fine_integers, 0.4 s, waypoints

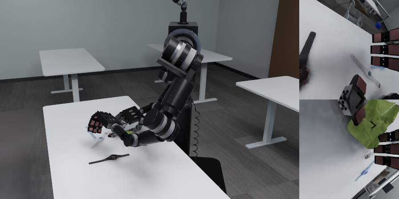R 432 73 16, -6 72 -69, 98 17 9, 79, tips -24 93 158, 2 171 194, -12 196 171, -10 214 142. L 514 295 107, -4 -81 -59, -99 9 -6, 67, tips -25 -97 159, -19 -166 176, -24 -189 153, -23 -207 124. Base. Camera 42 1869 930, 11 -93 -34, -99 -12 0
43196,7341,1634,-15602,-19278,-7662,7850,-2447,9270,15773,222,17094,19427,-1161,19574,17134,-1049,21378,14174,51413,29495,10651,15551,-17517,8571,6684,-2526,-9690,15872,-1875,-16564,17636,-2449,-18937,15309,-2273,-20732,12411,0,0,0

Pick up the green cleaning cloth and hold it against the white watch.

43190,7259,1247,-15625,-19192,-7571,3760,-2183,9335,15783,-1266,13737,16405,-3636,15254,13569,-3453,17028,10854,51411,29474,10635,15549,-17519,8573,6584,-2571,-9667,15894,-1903,-16530,17611,-2477,-18900,15283,-2295,-20697,12389,-6,2,0
